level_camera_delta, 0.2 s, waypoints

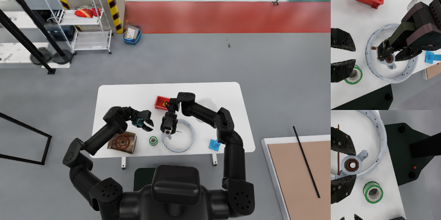R 33 1119 327, -10 91 -39, -97 0 23, 42. L -73 1096 356, 55 83 -10, -17 -1 -99, 19. Camera 1227, 1 91 41, 100 -2 0

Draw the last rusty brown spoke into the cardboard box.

R500500500500500500458 L519497507501504499504
